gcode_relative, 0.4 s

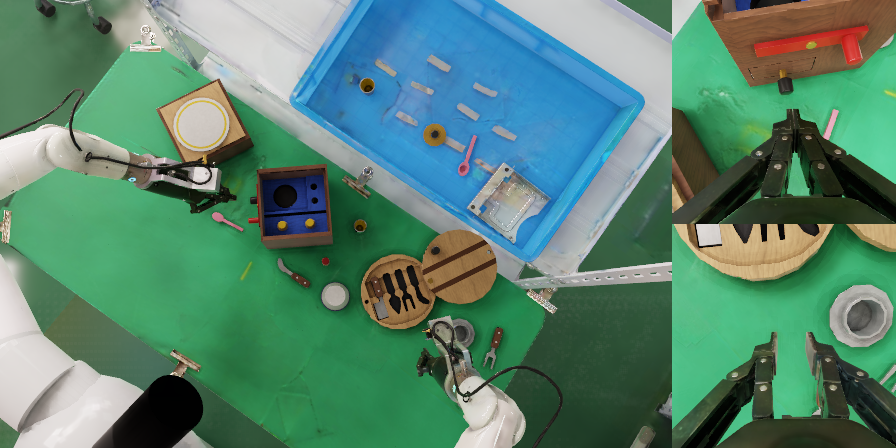R 423 -338 59, 13 21 -97, 77 -64 -4, 27. L 425 230 80, 31 -50 -81, -85 -52 0, 0. Camera 329 -141 1539, 13 10 -99, 60 -80 0

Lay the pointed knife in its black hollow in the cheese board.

T1 G91 G1 X-9.5 Y-44.0 Z-1.7 A0.0 B-1.1 C-1.2 S32.3
